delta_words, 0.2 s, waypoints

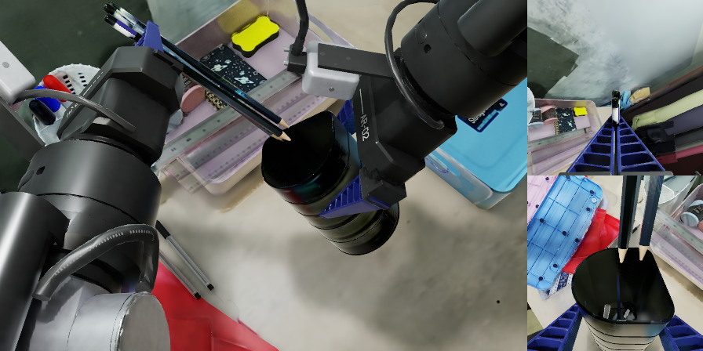R 61 529 273, -58 80 -16, 2 21 98, 78. L -98 387 338, 5 14 99, 63 -77 8, 5. Camera 724, 0 89 46, 100 0 0

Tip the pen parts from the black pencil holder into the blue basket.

R right 1 near 1 tipaway 0 close 41 L up 1 tipaway 0 close 5
